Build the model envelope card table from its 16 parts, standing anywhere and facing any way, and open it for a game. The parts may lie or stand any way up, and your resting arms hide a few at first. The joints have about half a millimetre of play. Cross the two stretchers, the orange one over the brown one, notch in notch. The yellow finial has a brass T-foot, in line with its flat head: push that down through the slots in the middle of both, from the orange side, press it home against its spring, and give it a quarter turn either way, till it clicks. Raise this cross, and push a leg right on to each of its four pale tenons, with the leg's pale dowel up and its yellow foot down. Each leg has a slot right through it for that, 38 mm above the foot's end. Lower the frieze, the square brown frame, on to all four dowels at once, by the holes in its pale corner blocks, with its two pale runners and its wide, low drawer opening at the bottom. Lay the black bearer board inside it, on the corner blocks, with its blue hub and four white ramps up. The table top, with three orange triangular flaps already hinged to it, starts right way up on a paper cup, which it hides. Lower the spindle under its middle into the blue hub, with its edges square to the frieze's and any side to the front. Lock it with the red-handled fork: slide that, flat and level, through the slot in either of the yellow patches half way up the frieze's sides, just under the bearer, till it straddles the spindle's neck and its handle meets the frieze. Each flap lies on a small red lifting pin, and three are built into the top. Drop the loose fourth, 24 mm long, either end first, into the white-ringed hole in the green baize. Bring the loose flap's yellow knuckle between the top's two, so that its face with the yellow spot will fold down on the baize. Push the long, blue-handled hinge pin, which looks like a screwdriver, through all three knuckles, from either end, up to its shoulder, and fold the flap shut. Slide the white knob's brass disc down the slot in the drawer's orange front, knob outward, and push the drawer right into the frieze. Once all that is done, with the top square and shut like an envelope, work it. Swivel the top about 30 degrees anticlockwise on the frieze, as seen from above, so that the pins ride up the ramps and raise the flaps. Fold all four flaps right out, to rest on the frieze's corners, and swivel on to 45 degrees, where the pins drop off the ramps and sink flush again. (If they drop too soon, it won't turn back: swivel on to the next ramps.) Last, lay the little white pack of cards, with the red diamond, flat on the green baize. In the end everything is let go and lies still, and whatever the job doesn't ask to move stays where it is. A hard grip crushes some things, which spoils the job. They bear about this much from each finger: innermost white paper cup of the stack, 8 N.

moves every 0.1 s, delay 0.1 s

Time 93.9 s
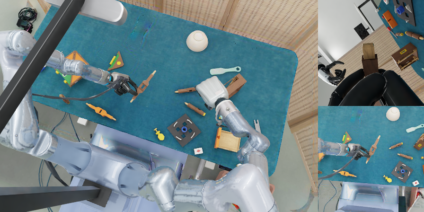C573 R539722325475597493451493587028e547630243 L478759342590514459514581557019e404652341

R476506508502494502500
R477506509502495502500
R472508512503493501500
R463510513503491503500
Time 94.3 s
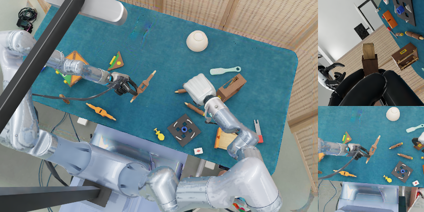C573 R529725330473596495443488582028e551633247 L478759342590514459514581557019e404652341

R476506509501494502500
R476506509501494502500
R472508513503493501500
R465510515503492502500
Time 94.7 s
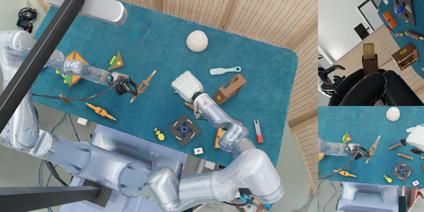C573 R519728334472596496436485576028e555638252 L478759342590514459514581557019e404652341

R476506509502494502500
R477506509502494502500
R473509514503494501500
R466511516503493502500
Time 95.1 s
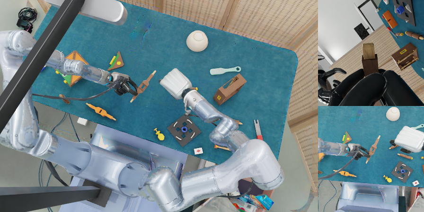C573 R509731339471596497430481569029e558645259 L478759342590514459514581557019e404652341

R477506510501495502500
R478507511501495501500
R476509514502495500500
R473509514502495501500
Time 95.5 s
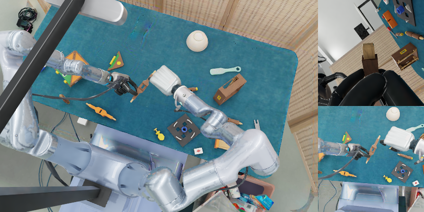C573 R499735343469595496426479564029e560652267 L478759342590514459514581557019e404652341

R477507512502495501500
R484508511501496501500
R490508510
R493508508
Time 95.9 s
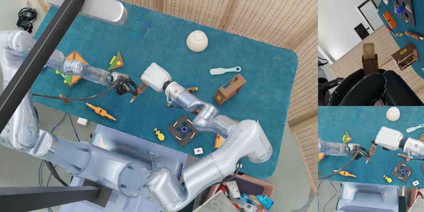C573 R493738348468595496423477560029e560658273 L478759342590514459514581557019e404652341

R494507506501499500500
R494505506
R495504506
R495504506500499500500
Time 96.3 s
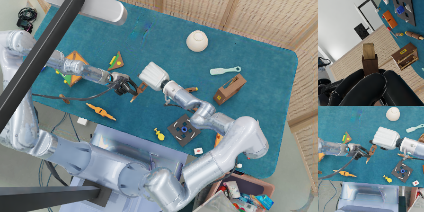C573 R491741350468595497423476559029e559661276 L478759342590514459514581557019e404652341

R495504505
R496504504501499500500
R498503502
hold
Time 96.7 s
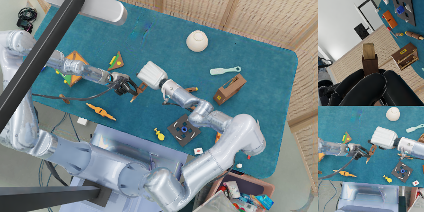C573 R489742351468595497422476558029e559663278 L478759342590514459514581557019e404652341

hold
hold
R502506505
R503511508
R502512509499500499500
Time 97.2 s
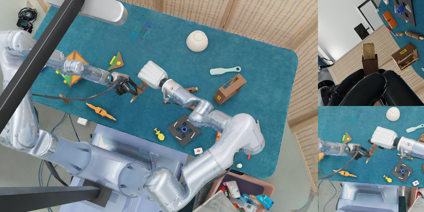C573 R490744353468595497423476558029e558664279 L478759342590514459514581557019e404652341

R500507506
R500505505
R501506504
R501506505
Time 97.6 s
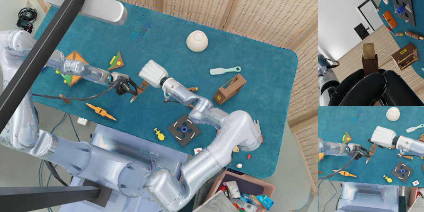C573 R491747355468595496422477559029e557666281 L478759342590514459514581557019e404652341

R500505504
R500504504
R500505504500500499500
R500504503
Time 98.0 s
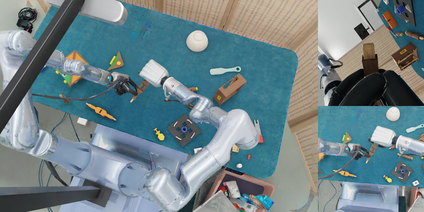C573 R491749356469595496422477559029e557668282 L478759343590514459514581557019e404652341

R500502501
hold
hold
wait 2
R501501501499500500469
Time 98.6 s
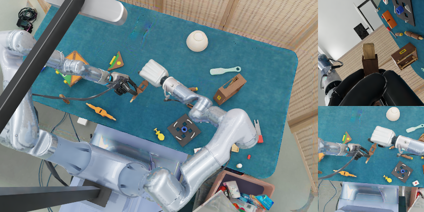C573 R491749356469595496422477558029e557668283 L478759343590514459513581557019e404652341

R501501501499500500469
R501501500500500499492
R500501500500500500493
R500501499500500500493
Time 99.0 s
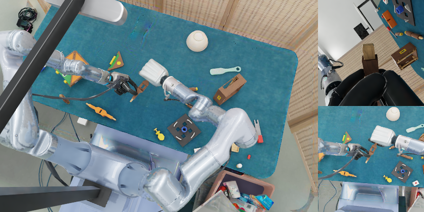C573 R491749357469595496422477558010e556668283 L478759343590514459513581558019e404652341

R501501499500500500493
hold
hold
hold
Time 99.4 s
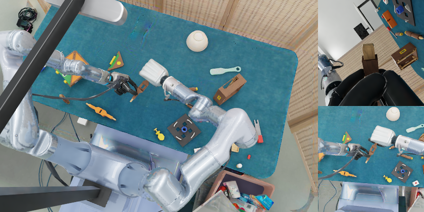C573 R491749357469595496422477558010e556668283 L478759343590514459514581558019e404652341

hold
L500500499500500499521
L500500500500500499521
L500500500500500500516
R499499501 L498501502500499501505
R499498501 L497501503
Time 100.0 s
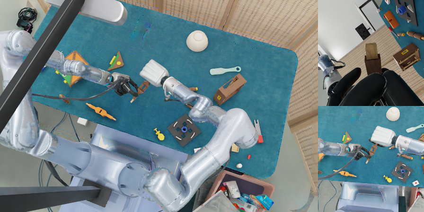C573 R491750357469595496422478559010e557668283 L478759342590513459515581557031e404652341

R498498500 L498501502
R498498500 L498501502
R499499500
R499499501
